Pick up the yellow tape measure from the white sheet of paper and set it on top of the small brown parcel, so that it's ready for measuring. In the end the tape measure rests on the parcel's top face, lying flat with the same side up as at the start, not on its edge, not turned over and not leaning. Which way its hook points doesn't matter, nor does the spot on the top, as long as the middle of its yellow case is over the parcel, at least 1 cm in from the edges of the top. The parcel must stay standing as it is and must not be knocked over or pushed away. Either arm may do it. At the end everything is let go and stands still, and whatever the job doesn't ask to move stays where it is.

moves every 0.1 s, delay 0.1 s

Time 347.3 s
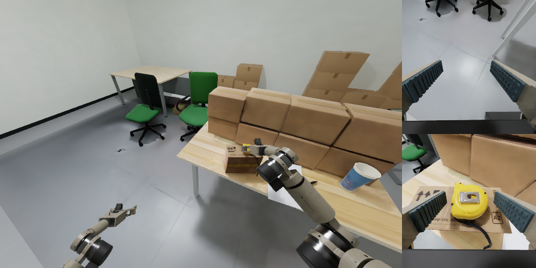C538 R571626384497562578600500504075e598615277 L394704337500573568600498501076e389638219 E500538

R500489492
R500489492
R500489493
R500494496
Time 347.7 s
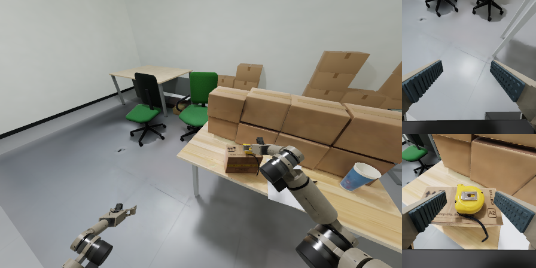C538 R571621381497562578600500504075e598615278 L394704337500573568600498501076e389638219 E500538

R500495494
R500493490
R500492490
R500492490
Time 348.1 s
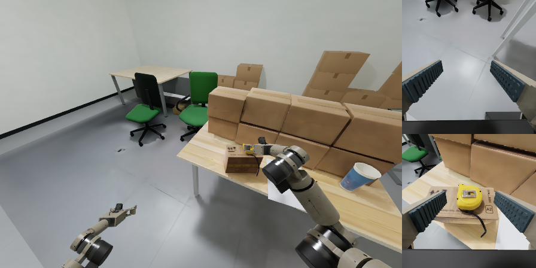C538 R571619377497562578600500504075e597615278 L394704337500573568600498501076e389638219 E500538

R500492489
R500491489
R500493492
R500497496
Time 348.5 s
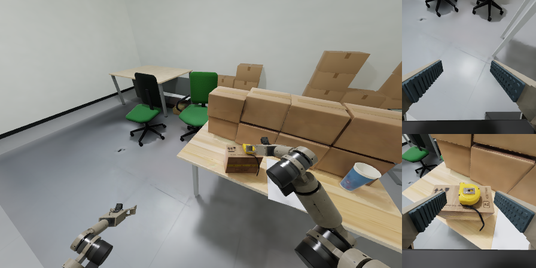C538 R571615373497562578600501504075e597615277 L394704337500573568600498501076e389638219 E500538

hold
hold
hold
hold
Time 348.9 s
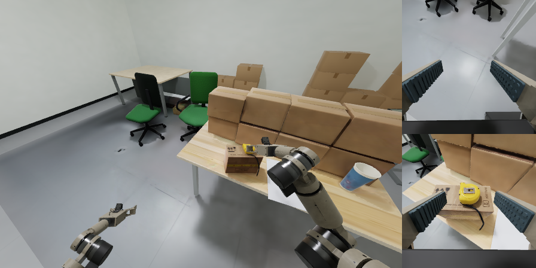C538 R571615373497562578600501504075e597615277 L394704337500573568600498501076e389638219 E500538

hold
hold
hold
hold
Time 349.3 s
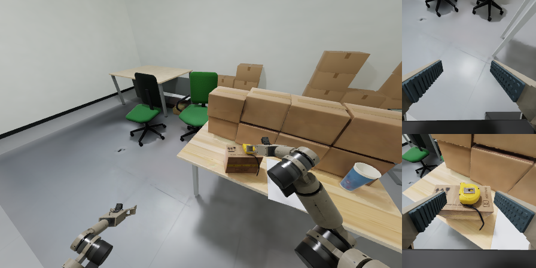C538 R571615373497562578600500504075e597615277 L394704337500573568600498501076e389638219 E500538

hold
hold
hold
hold
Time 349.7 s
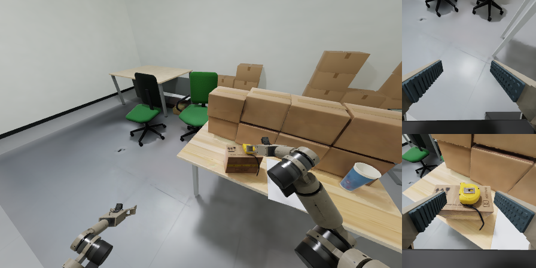C538 R571615373497562578600500504075e597615277 L394704337500573568600498501076e389638219 E500538

hold
hold
hold
hold
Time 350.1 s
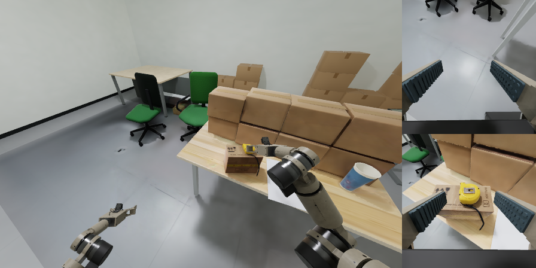C538 R571615373497562578600500504075e597615277 L394704337500573568600498501076e389638219 E500538

done
